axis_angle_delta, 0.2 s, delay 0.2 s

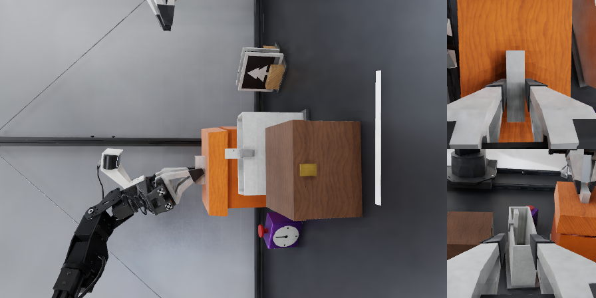R 185 -187 226, 2 100 -7, 100 -2 7, 20. L 316 60 173, -2 -43 -90, -99 13 -4, 14. Camera -297 11 227, 98 1 -17, -17 0 -98

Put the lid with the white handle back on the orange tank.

right position: 0.0 0.0 0.0; gripper: 2.0
left position: 0.3 -0.7 -0.5; rotation: 0.76 0.65 -0.01 1.9; gripper: 0.0
